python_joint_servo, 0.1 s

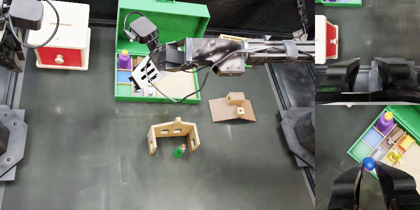R joints -7 29 -16 -24 56 49, 145 86 124, 38 32 -87, 67 -74 2, 17. L joints 67 -50 45 -18 85 67, 106 352 206, 1 -37 -93, -100 0 -1, 25. Camera -260 191 700, 46 -21 -86, -10 -98 19
right.servo_j([-0.125, 0.503, -0.273, -0.420, 0.971, 0.864])
right.gripper.move(0.017)
left.servo_j([1.165, -0.867, 0.786, -0.312, 1.492, 1.168])
left.gripper.move(0.025)

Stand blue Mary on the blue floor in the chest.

right.servo_j([-0.179, 0.591, -0.373, -0.421, 0.967, 0.872])
right.gripper.move(0.002)
left.gripper.move(0.024)
